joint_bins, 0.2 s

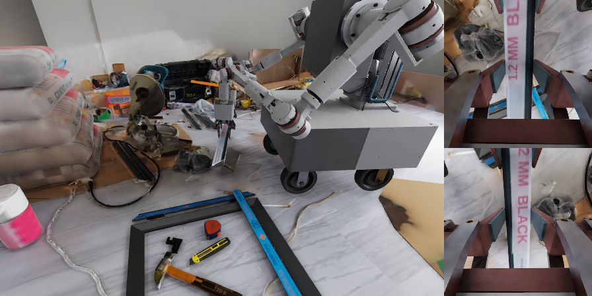R joints 147 -82 -139 -79 53 102 -27, 459 -63 269, 5 20 -98, 98 -19 1, 42. L joints -131 -86 160 -88 -47 85 29, 475 21 259, -4 -25 -97, -98 18 -1, 43. Camera 551 992 733, -6 -87 -49, -100 6 0

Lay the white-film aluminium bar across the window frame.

127 129 129 127 128 127 127 195 128 128 128 128 128 128 128 0
